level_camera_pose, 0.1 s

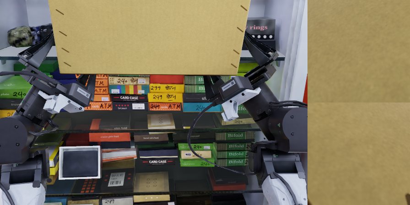R 130 106 581, -58 -75 30, 64 -66 -41, 93. L -145 106 566, 52 -76 37, 62 64 44, 93. Camera 799, 0 34 94, 100 0 0
R533526395442425530564434459093 L464527391552424537562564544093

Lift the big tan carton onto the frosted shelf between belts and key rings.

R531528400437431536561427468092 L465528396557431544560572535092
